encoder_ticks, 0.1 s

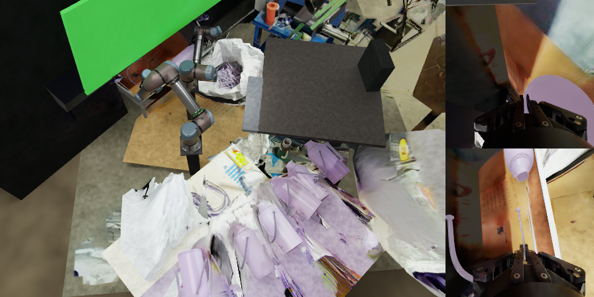R joints 41 -144 -94 -3 83 -83, -375 406 192, -23 44 -87, 49 -72 -49, 6. L joints -11 -233 79 -160 149 158, 19 868 127, -91 -20 -36, 41 -36 -84, 8. Camera 122 -1442 2481, 4 45 -89, 100 -8 1
2512,405,978,2015,2993,1100,6,1921,-603,2947,226,3738,3846,8

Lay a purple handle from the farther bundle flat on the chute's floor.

2488,276,1190,1818,3030,1039,0,1921,-603,2947,226,3738,3846,0
